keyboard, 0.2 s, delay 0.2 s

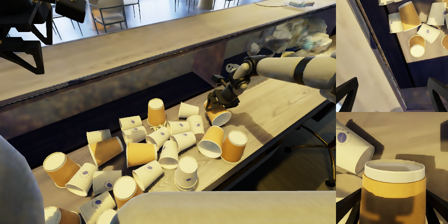R 202 505 516, -35 92 17, 90 27 35, 73. L -256 158 321, -10 98 19, 19 21 -96, 89. Base. Camera 574, 0 71 70, 100 0 0

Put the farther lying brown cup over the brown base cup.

R> d17 r21 i6 q3 j5 x2
